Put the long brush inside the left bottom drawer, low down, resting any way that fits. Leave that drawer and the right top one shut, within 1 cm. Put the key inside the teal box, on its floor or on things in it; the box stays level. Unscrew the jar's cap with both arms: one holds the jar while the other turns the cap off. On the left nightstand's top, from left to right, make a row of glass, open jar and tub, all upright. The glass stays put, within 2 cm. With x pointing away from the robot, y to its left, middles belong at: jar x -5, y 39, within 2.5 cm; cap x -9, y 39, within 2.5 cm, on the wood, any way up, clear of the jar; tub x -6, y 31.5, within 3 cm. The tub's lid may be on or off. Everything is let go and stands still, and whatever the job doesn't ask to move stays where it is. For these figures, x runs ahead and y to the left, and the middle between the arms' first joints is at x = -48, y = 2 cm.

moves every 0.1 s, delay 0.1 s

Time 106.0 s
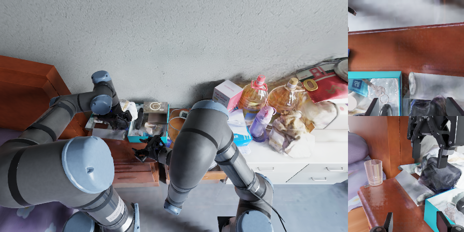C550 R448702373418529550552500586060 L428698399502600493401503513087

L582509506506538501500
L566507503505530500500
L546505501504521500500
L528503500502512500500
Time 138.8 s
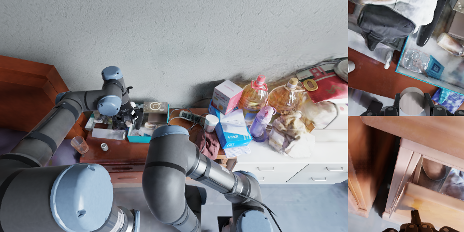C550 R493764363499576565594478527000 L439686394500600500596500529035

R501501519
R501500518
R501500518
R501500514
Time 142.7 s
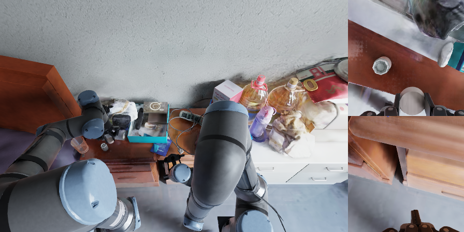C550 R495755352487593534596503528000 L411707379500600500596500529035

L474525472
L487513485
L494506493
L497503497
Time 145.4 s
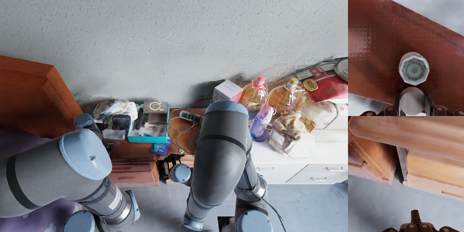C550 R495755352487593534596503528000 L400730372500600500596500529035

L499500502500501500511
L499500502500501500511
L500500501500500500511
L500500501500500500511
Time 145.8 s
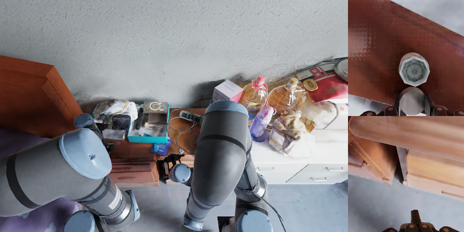C550 R495755352487593534596503528000 L400730373500600500596500529040

hold
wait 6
L500493501
L500488500
L500482500
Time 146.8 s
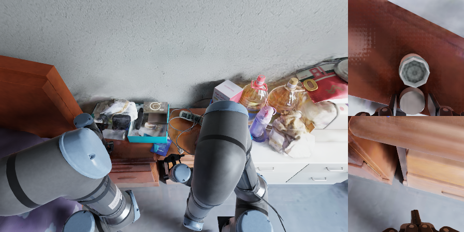C550 R495755352487593534596503528000 L400730373500600500596500529046

L500481500
L503479499
L505479498
L507478497
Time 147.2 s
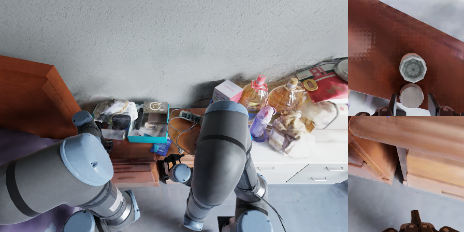C550 R495755352487593534596503528000 L400726373500600500596500529046

L509477496
L510477496
L509478496
L511479496500500500525
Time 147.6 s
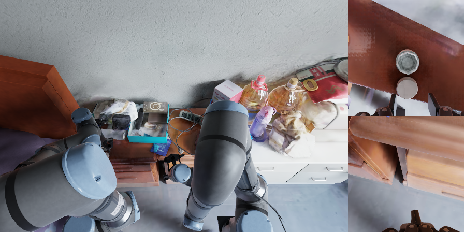C550 R495755352487593534596503528000 L402721372500600500596500529046

L512480495500500500525
L514481495500500500525
L514481494500500500525
L515481494500500500518
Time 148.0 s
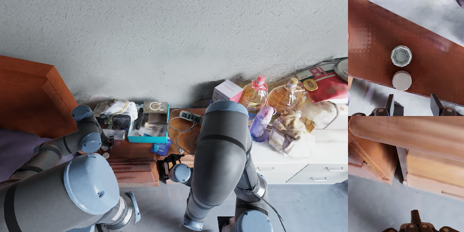C550 R495755352487593534596503528000 L405716372500600500596500529060

L513484495
L513483495500500500517
L513483495500500500517
L513482495500500500517
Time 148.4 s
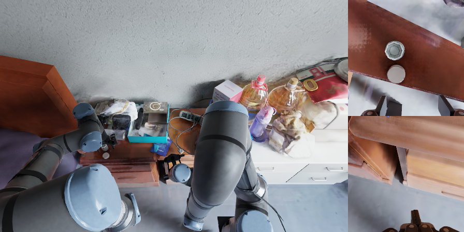C550 R495755352487593534596503528000 L408712371500600500596500529071

L510486496500500500517
L507490497500500500511
L504495498
L503497499
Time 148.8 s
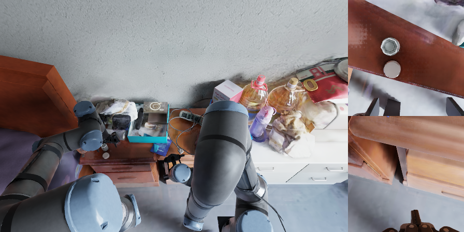C550 R495755352487593534596503528000 L411708370500600500596500529087

hold
hold
hold
hold
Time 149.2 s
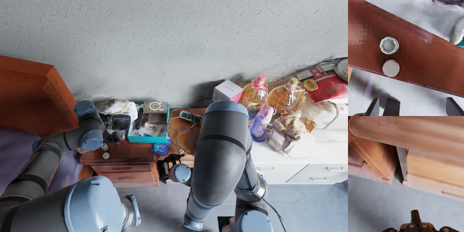C550 R495755352487593534596503528000 L412708370500600500596500529087

hold
L505501504501502500500
L521500515504508501500
L546498530508517502500
L578496544512527503500
L612494551516535503500
L597495541514529502500
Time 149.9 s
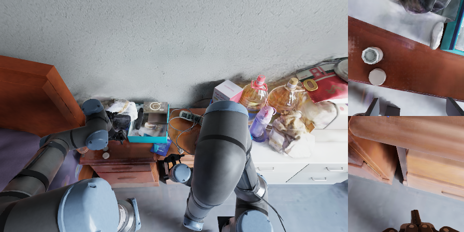C550 R495755352487593534596503528000 L421707376499600506599500517087

L619494536516533501500
L633494526516534499500
L609495517513527499500
L618495508513528498500
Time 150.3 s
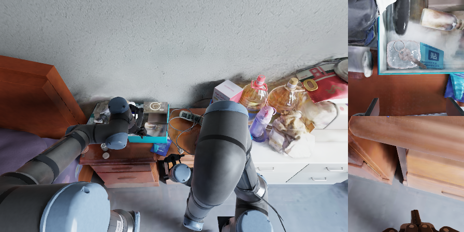C550 R495755352487593534596503528000 L448706387500598519599502490087

L612495500512526497500
L596496496510522497500
L570497495507516498500
L543499496505510499500
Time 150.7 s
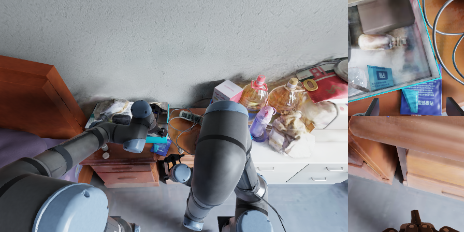C550 R495755352487593534596503528000 L474704389507596528595502469087

L523500497503505499500
L511500499
L505500500
hold
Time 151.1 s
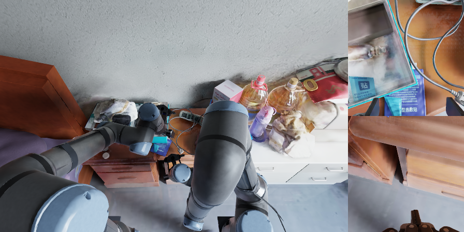C550 R495755352487593534596503528000 L482704388510595530593502463087

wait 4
L512500507501503499500
L545499523505509495500
L592497542511518489500
L640498554517527483500
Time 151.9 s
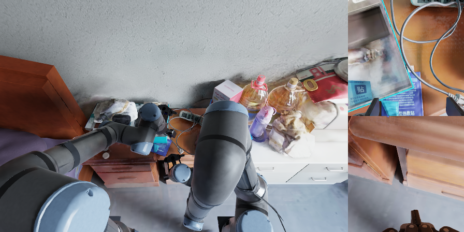C550 R495755352487593534596503528000 L486704390512594532592502461087

L623498545515524485500
L643502539517527482500
L606502524512520487500
L612505517513521486500
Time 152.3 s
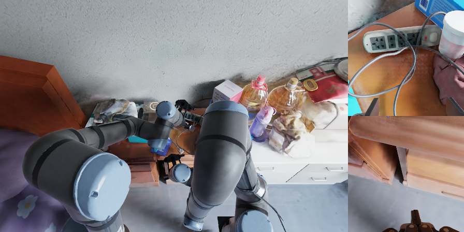C550 R495755352487593534596503528000 L516704403530587539582497443087

L595506509511518488500
L571504505508514491500
L546503502505509494500
L525501501503505497500
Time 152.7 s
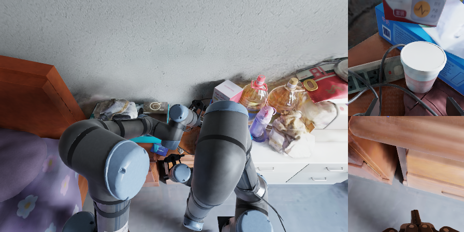C550 R495755352487593534596503528000 L538706407545579541572496431087

L513500501502502499500
L506499501
L503499501
hold
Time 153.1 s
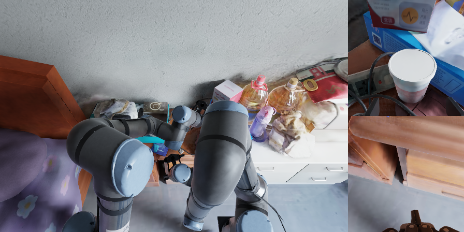C550 R495755352487593534596503528000 L543706407547578542570496429087

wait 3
L503504503
L507508505
L510513507
L512516508
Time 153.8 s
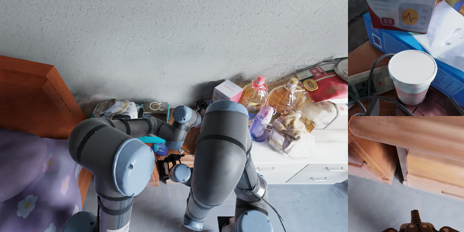C550 R495755352487593534596503528000 L544707408547578542570496429087

L511515507
L511516508
L512517508
L512517509
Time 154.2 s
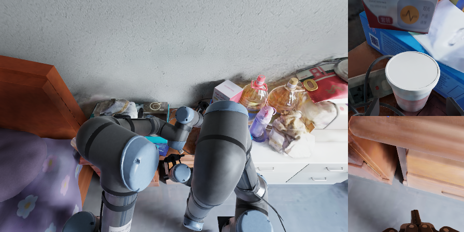C550 R495755352487593534596503528000 L546710410547578542570496429087

L513518509
L511516508
L511516508
L511515508
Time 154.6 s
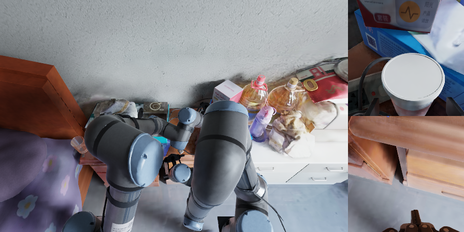C550 R495755352487593534596503528000 L549714412547578542570496429087

L510515508
L510515508
L507512505
L505508503
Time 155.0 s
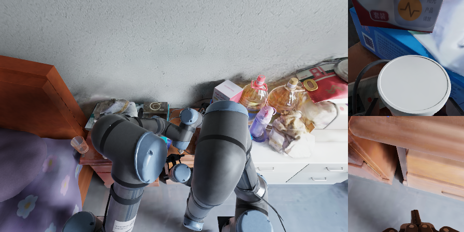C550 R495755352487593534596503528000 L552718414547578542570496429087

L503505502500500499460
L501503501500500499460
L501502500500500499460
hold
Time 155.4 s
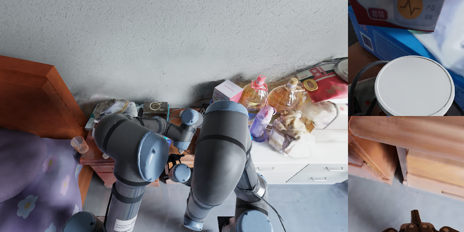C550 R495755352487593534596503528000 L553719415547577542570496429084

L500501500500500500460
L499501500499500500460
L499501500499500500460
L499501500499500500460
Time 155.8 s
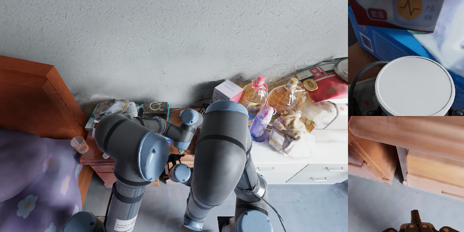C550 R495755352487593534596503528000 L553719415548577542570496429068

hold
hold
hold
hold
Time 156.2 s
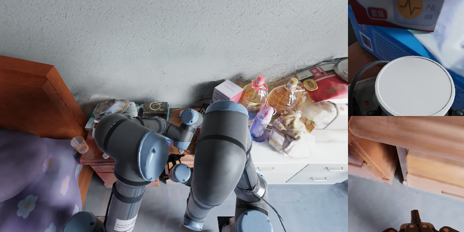C550 R495755352487593534596503528000 L553720415548577542570495429068

L500494500
L500487500
L500482501
L500477500
L499475500
L498474499
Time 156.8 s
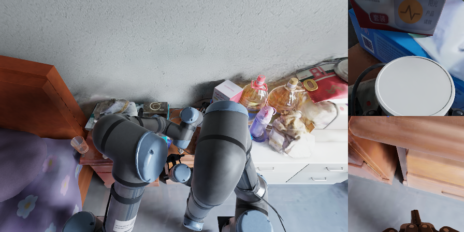C550 R495755352487593534596503528000 L552717415547578541570495429068

L498478499
L497479498
L495479497
L494478496
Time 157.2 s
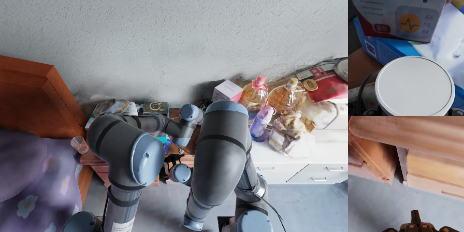C550 R495755352487593534596503528000 L552711414547578541570495429068

L493477494
L492477493
L493481494
L493481494
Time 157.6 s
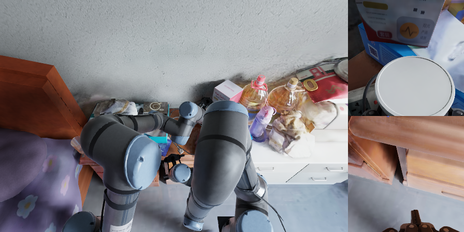C550 R495755352487593534596503528000 L550706413548578541570495429068

L493481494
L492480493
L493481494
L494486495
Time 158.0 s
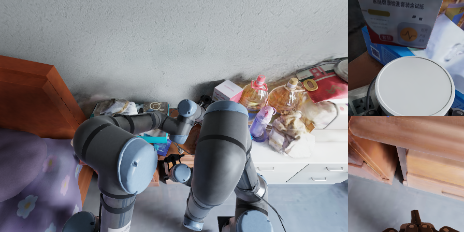C550 R495755352487593534596503528000 L549702412548578541570495429068

L496491497
L498495498
L499497499
L500498499
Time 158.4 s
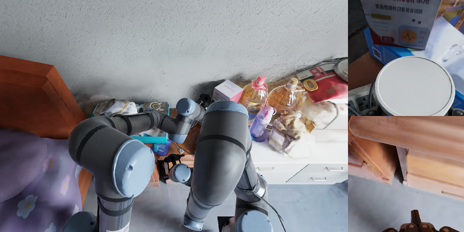C550 R495755352487593534596503528000 L548699411548578541570495429068

hold
hold
hold
hold
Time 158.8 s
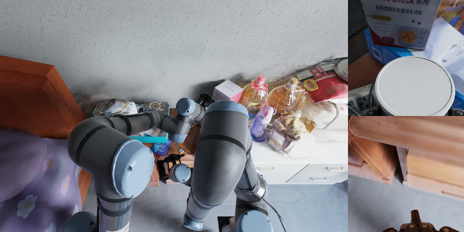C550 R495755352487593534596503528000 L547699411548578542570495429068

hold
L493500502501499500490
L472498510502494500490
L440495519503486500490
L400492528505477500490
L362490530507468500490
L382492523506473500490
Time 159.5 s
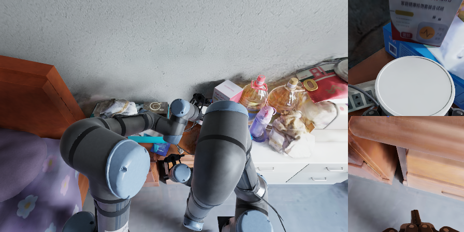C550 R495755352487593534596503528000 L535698414543577548576497436068

L358491516508467499490
L394493509506475499490
L367492500507468499490
L398494498506475499490
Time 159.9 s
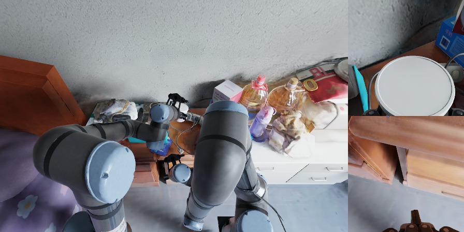C550 R495755352487593534596503528000 L504696418530573561590500456068

L369493486507468499490
L399495486506475499490
L373495472508468499490
L357495456509463499490
